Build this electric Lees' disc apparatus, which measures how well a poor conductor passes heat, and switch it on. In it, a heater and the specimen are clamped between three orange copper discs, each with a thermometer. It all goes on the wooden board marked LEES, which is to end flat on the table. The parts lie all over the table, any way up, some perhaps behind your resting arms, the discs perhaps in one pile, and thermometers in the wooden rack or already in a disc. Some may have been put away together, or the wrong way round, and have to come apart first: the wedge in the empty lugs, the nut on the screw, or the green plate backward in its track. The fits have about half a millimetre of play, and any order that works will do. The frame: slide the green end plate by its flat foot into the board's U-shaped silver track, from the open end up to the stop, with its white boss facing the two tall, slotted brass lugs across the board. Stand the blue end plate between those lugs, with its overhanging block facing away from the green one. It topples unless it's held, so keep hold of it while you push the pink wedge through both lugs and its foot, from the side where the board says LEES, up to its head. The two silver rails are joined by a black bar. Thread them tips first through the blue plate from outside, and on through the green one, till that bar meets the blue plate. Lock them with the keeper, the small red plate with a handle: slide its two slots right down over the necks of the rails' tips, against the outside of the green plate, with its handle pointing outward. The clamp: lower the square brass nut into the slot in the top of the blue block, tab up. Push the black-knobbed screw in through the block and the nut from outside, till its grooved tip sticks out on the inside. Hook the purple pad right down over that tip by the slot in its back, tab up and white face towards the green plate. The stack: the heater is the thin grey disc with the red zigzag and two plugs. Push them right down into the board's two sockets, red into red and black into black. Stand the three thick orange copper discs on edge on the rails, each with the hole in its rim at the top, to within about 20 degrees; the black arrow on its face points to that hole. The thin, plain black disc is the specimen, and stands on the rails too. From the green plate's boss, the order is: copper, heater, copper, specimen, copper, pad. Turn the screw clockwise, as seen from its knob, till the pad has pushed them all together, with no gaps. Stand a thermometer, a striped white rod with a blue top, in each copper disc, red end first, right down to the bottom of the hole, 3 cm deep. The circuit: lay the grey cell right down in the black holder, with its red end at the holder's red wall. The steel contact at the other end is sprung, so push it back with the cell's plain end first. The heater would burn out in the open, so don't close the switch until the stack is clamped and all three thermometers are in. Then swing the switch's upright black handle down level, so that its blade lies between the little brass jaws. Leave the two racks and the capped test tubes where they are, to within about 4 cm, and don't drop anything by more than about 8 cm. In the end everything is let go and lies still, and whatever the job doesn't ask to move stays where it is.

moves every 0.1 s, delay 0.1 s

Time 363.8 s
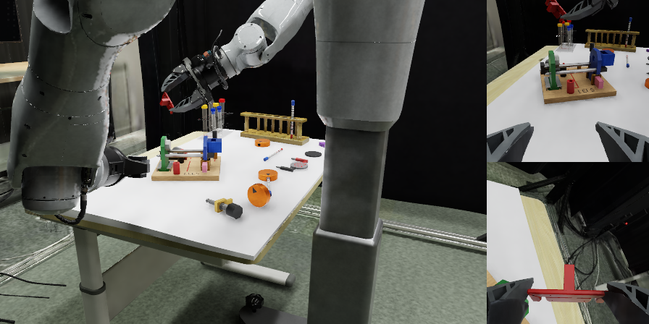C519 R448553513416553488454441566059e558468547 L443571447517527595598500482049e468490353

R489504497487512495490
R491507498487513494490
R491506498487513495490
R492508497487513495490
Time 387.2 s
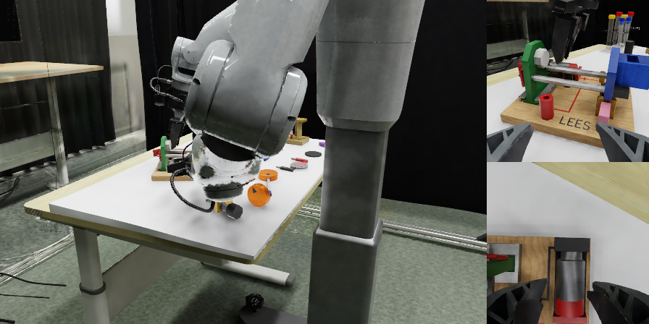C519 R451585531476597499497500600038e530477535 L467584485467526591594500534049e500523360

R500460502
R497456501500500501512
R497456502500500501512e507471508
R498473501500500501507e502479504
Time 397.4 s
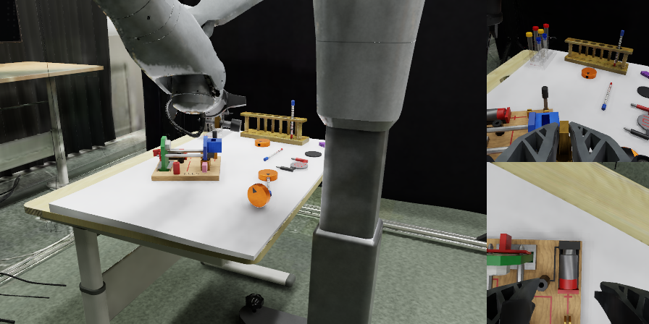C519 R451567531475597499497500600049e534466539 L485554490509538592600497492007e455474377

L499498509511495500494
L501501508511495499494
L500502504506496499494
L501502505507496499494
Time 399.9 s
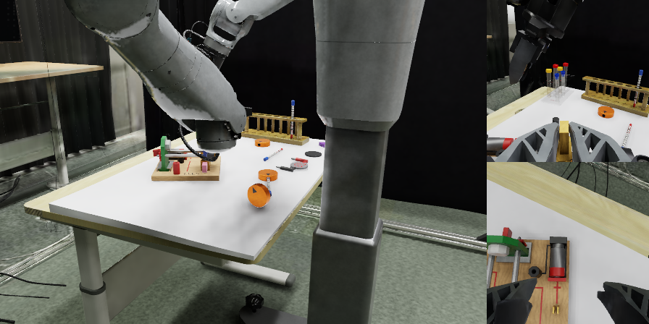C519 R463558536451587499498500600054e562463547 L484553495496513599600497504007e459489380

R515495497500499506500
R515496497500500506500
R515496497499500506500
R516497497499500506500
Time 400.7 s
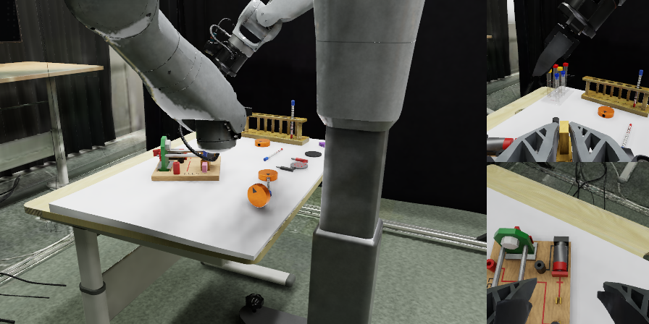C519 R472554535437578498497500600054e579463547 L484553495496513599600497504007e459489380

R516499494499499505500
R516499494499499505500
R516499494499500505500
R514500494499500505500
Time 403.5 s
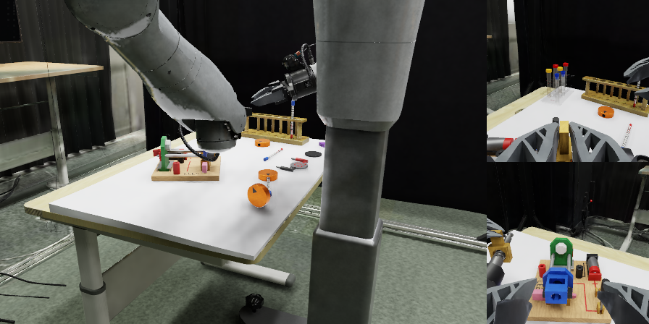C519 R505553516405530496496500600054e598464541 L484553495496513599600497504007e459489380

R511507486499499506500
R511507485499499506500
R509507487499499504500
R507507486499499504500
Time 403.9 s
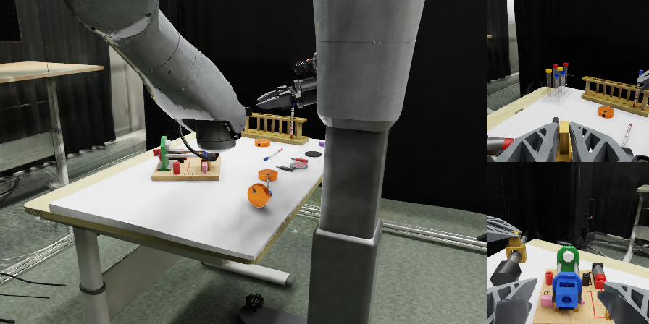C519 R509555511402521496496500600054e589469544 L484553495496513599600497504007e459489380

R506506485499499506500
R505507483499499507500
R505507483499499507500
R505506484499499507500
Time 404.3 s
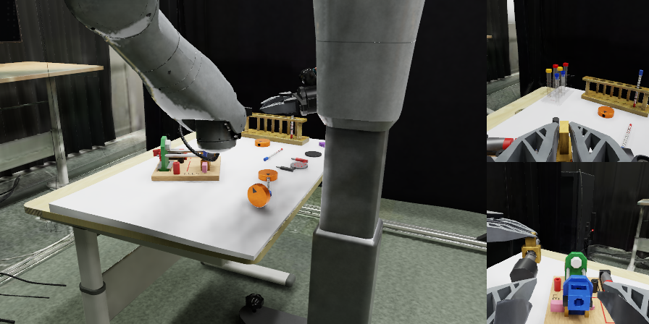C519 R510556506401510496496500600054e582477544 L484553495496513599600497504007e459489380

R503507486499499505500
R500507488499500503500e502516494
R498505489499500502500e506513494
R498504490499500502500
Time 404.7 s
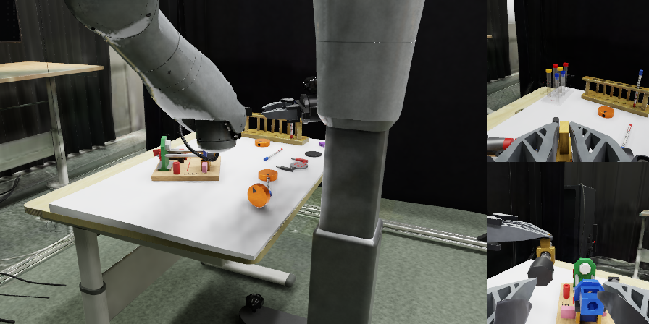C519 R510558502400505496496500600054e580484542 L484553495496513599600497504007e459489380

R499503491499499503500
R498503492
R498503493500500502500
R498502493e509508494
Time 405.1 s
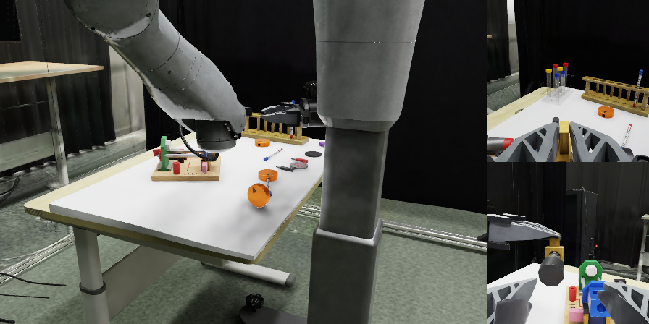C519 R510559499400501495495501600054e581488541 L484553495496513599600497504007e459489380

R499502495e512506495
R500502498
R499502497
R497501496
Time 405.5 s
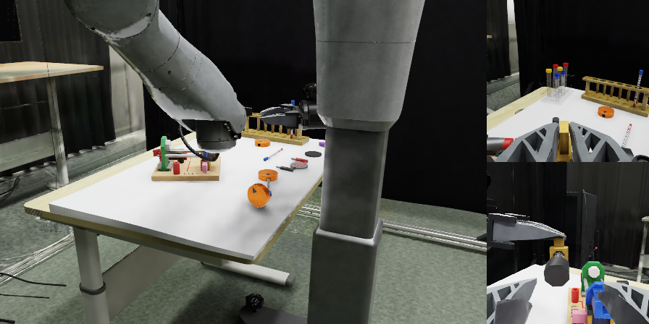C519 R509559497400501495495501600054e583490540 L484553495496513599600497504007e459489380

R497501496
R497501496e506504496
R496501496e507504496
R498502498
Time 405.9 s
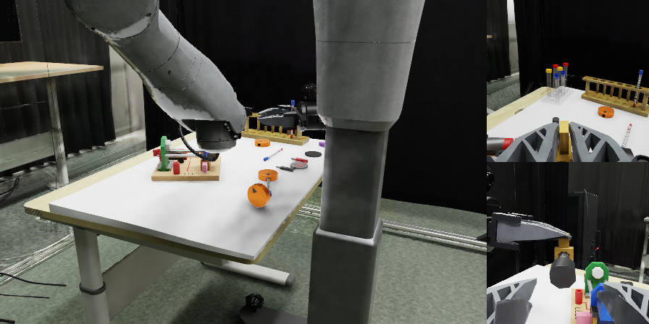C519 R507560496400500495495501600054e583491539 L484553495496513599600497504007e459489380

R498502497
R497501496
R497501496
R497501496
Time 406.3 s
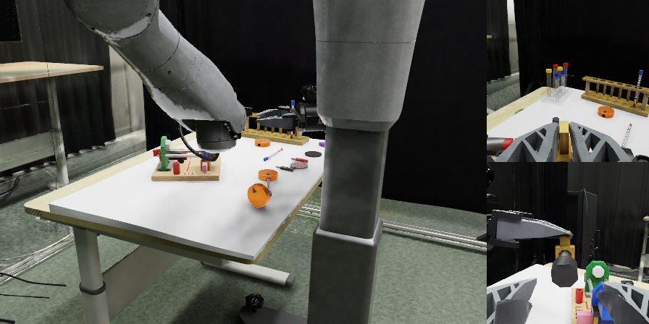C519 R507560495400501495495501600054e585492538 L484553495496513599600497504007e459489380

R497501497e505504497
R497500497481502497500e541500486
R501501500477500500500
R504497503462501501500e586509446
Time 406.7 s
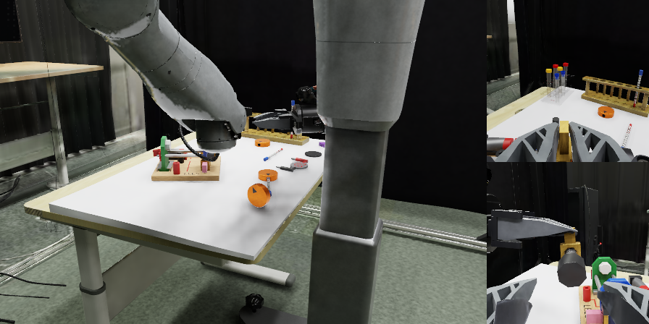C519 R504562491400502493493516598054e592494534 L484553495496513599600497504007e459489380

R508498510446502499500e566505457
R512494518432504499500e553500465
R511486521419506500500e543498471
R509478522408508503500e535499474
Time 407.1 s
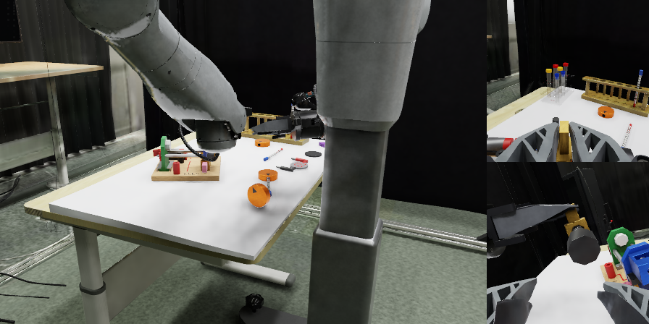C519 R505569488401513489497554584054e603496527 L484553495496513599600497504007e459489380

R506469524399511505500e529500477
R504462527392515506500e523500481
R501458530412517508500e517500486
R500460532435517510500e511499491
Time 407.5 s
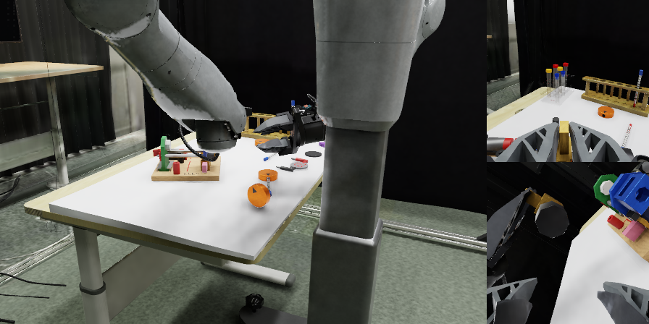C519 R506568487402511485506595532054e608496523 L484553495496513599600497504007e459489380

R500470527462513509500e507500494
R501491511490504503500
hold
hold
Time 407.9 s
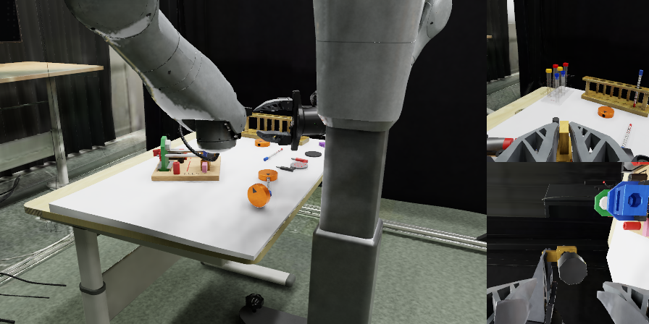C519 R506561494400500495500600499054e609496523 L484553495496513599600497504007e459489380

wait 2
Re490499510
Re479497520
R499500498e472497524
R498499498e469497522
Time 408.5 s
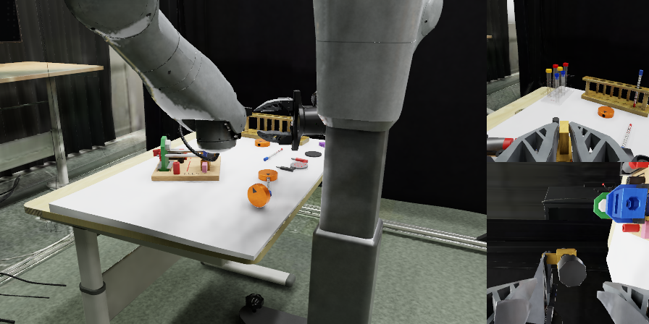C519 R507561495400500496501600498054e603495527 L484553495496513599600497504007e459489380

R498499498e468497520
R498499498e466498519
R498499498e492500504
R497498499e492500504
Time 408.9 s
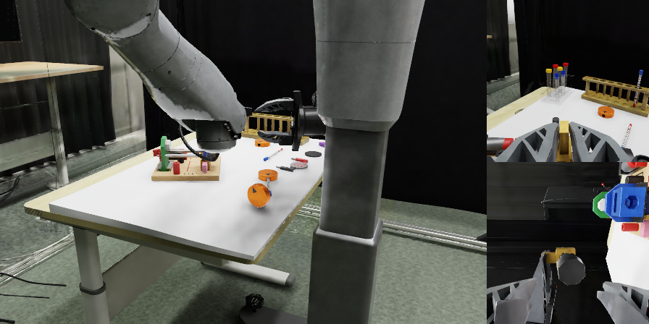C519 R506560494400500494500600499054e594494534 L484553495496513599600497504007e459489380

R501501502e506501497
Re494500503
R501501502e506501496
Re494500503
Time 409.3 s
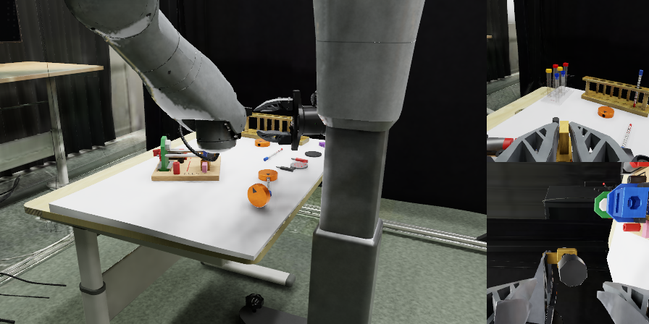C519 R506560494400500494500600499054e593494534 L484553495496513599600497504007e459489380

R500501502e505501497
R499500498e493500503
R501500502e506501497
Re494500502
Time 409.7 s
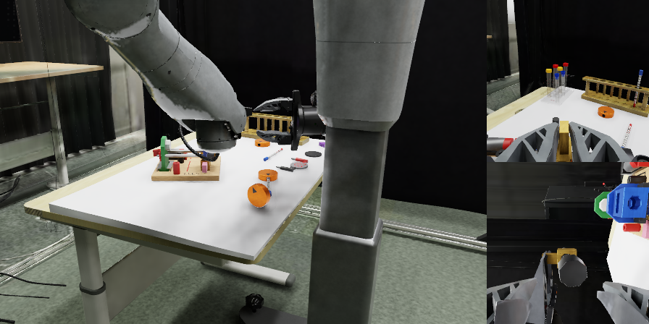C519 R506560494400500495500600499054e593494534 L484553495496513599600497504007e459489380

R501501502e506501496
R499500498e494501503
Re506501497
R500500498e493500503
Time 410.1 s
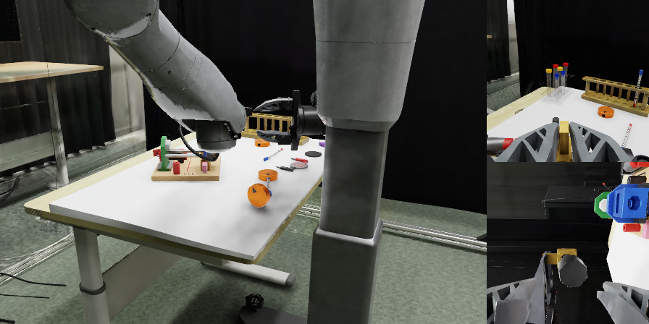C519 R506560494400500495500600499054e594494534 L484553495496513599600497504007e459489380

Re506501497
R499500498e494500502
R500501502e506501496
R500500498e493500503
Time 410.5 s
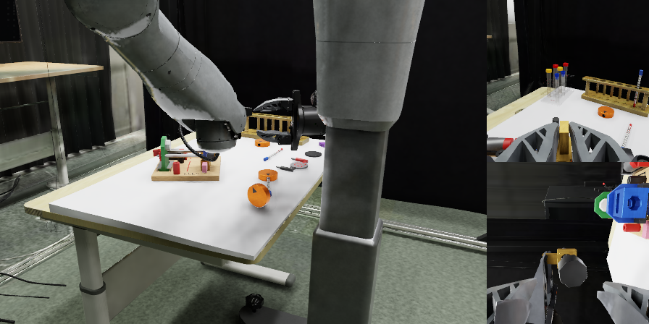C519 R506560494400500494500600499054e594494534 L484553495496513599600497504007e459489380

R501500502e506501497
R500500498e494500503
R501500502e506501497
R500500498e494500503
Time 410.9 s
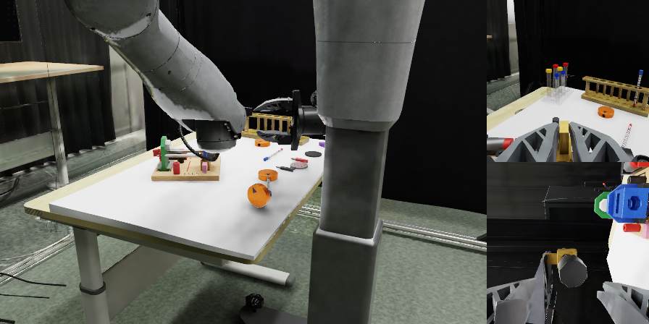C519 R506560494400500494500600499054e594494534 L484553495496513599600497504007e459489380

Re506501497
R499500498e494500503
Re506501497
R500500498e493500503
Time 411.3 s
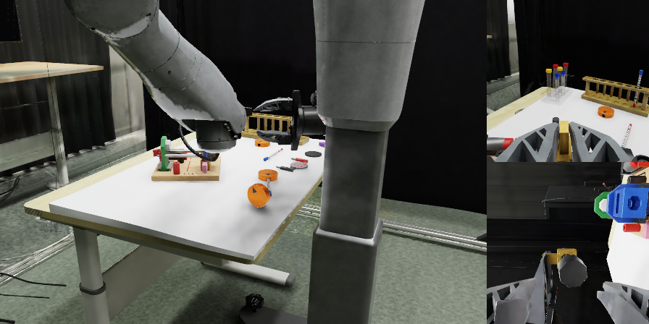C519 R506560494400500495500600499054e594494534 L484553495496513599600497504007e459489380

Re506501497
R500500498e494500502
R501501502e506501497
R500500498e493500503
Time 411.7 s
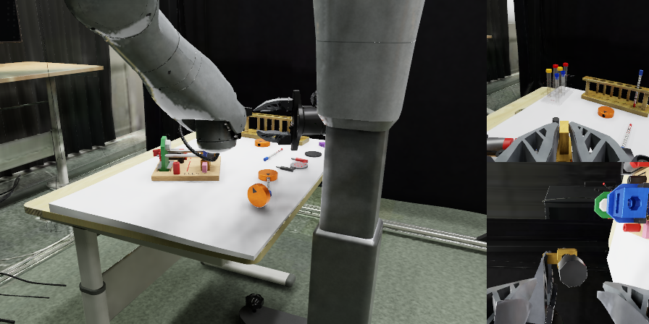C519 R506560494400500494500600499054e594494534 L484553495496513599600497504007e459489380

Re506501497
R499500498e494500502
Re506501496
R500500498e493500503
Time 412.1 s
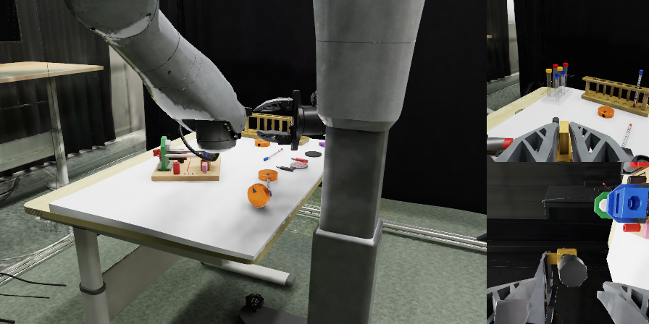C519 R506560494400500494500600499054e594494534 L484553495496513599600497504007e459489380

Re506501497
R500500498e494500503
R500500502e506501497
R499500498e494500503
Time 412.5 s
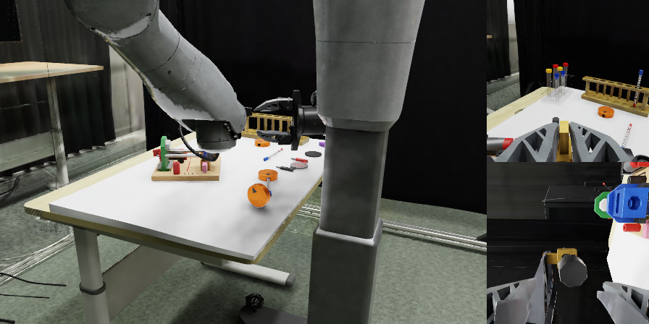C519 R506560494400500494500600499054e593494534 L484553495496513599600497504007e459489380

Re506501497
R500500498e494500503
R501500502e506501497
R500500498e494500503
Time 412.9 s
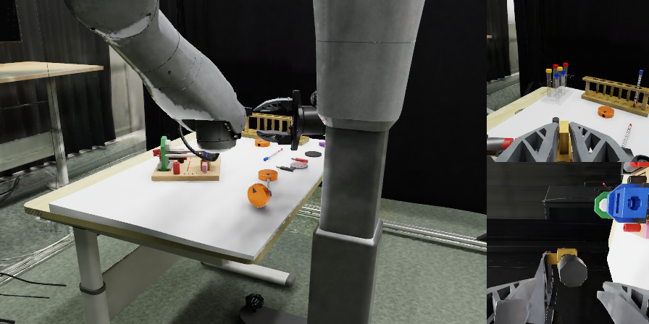C519 R506560494400500494500600499054e593494534 L484553495496513599600497504007e459489380

Re506501497
R500500498e493500503
Re506501497
R499500498e494500502
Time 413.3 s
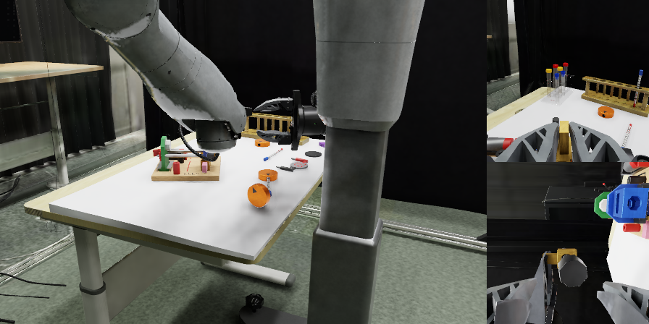C519 R506560494400500495500600499054e593494534 L484553495496513599600497504007e459489380

R500501502e506501496
R500500498e493500503
R501500502e506501497
R500500498e494500503
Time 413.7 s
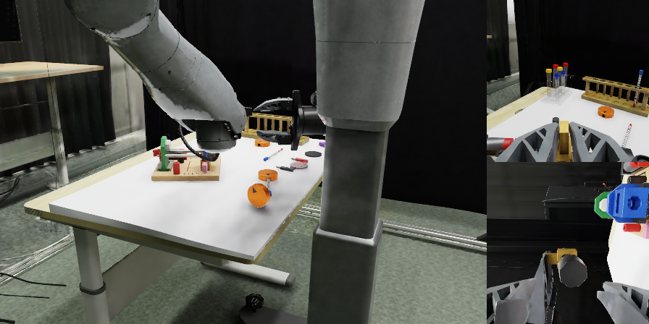C519 R506560494400500495500600499054e593494534 L484553495496513599600497504007e459489380

Re506501496
R500500498e493500503
Re506501497
R499500498e494500502
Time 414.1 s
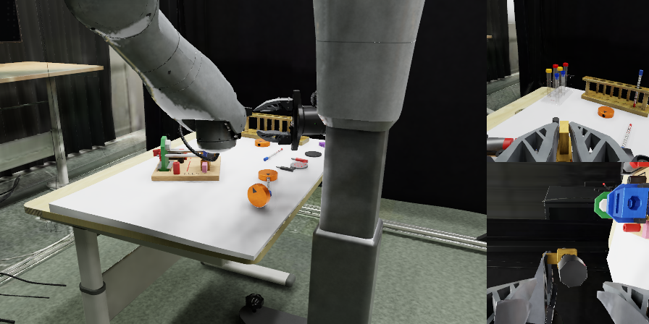C519 R506560494400500494500600499054e593494534 L484553495496513599600497504007e459489380

R500501502
R500500498
hold
hold
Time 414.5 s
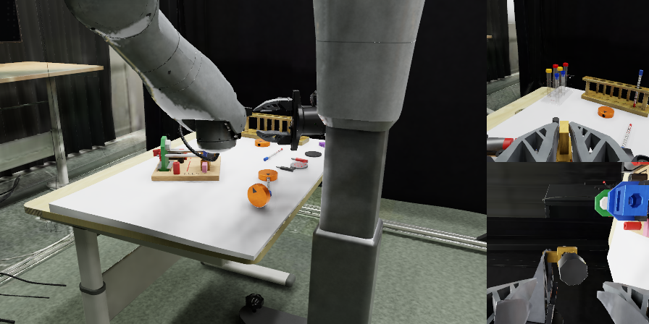C519 R506561494400500495500600498054e592494534 L484553495496513599600497504007e459489380

hold
R499499498e500502499
R497498494499500502500e502504497
R494495489496499503500e505507493
R493493484494498504500e508510490
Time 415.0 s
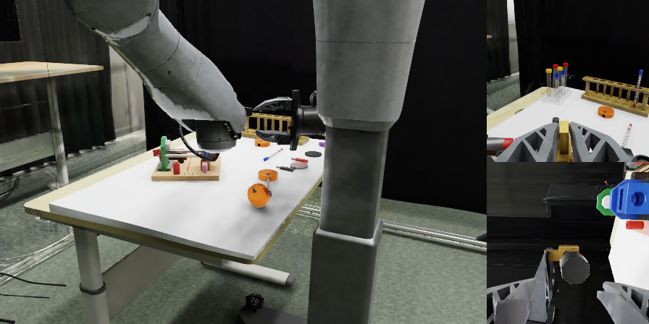C519 R505559492400498494498600497054e593495533 L484553495496513599600497504007e459489380

R492492483494498504500e511511487
R492492483494499504500e515512484
R493491486494500504500e518512481
R495491489495500504500e521511478
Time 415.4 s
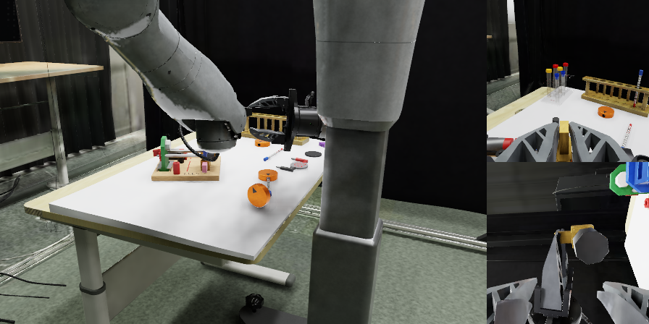C519 R502556486401491491492599489054e599499527 L484553495496513599600497504007e459489380

R498493494496501503500e524509476
R501496500498502502500e526506474
R505499505500502500500e527502473
R510503510502503499500e528498473
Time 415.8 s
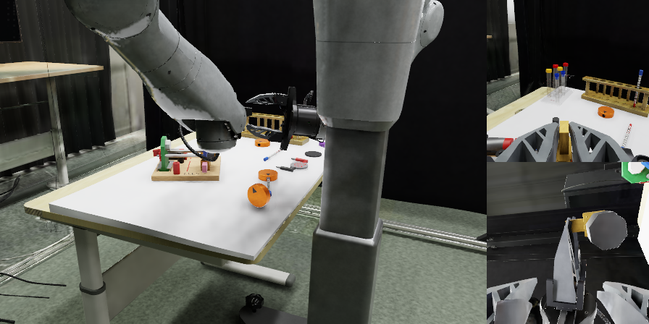C519 R501554484401487491488598487054e608501518 L484553495496513599600497504007e459489380

R514507514504503497500e528495474
R518511517505503495500e526492475
R520512519506503494500e524489478
R521513518506502493500e521489480
